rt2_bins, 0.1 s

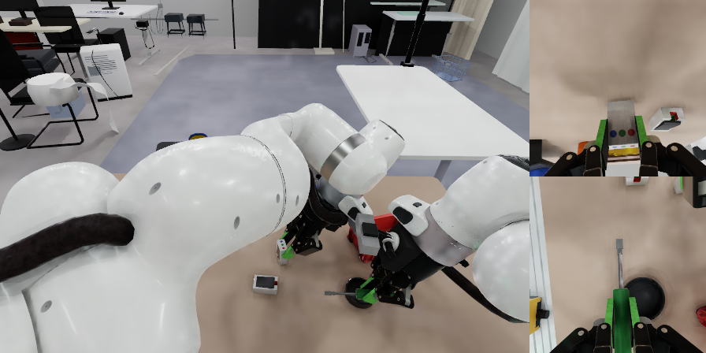R 298 -203 65, 4 37 -93, 99 -10 0, 19. L 425 -44 43, -11 52 -85, -98 -20 0, 34. Camera -19 15 599, 79 -1 -61, -1 -100 1

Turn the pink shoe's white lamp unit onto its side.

0 128 128 128 128 128 128 255 128 128 127 128 128 128 255
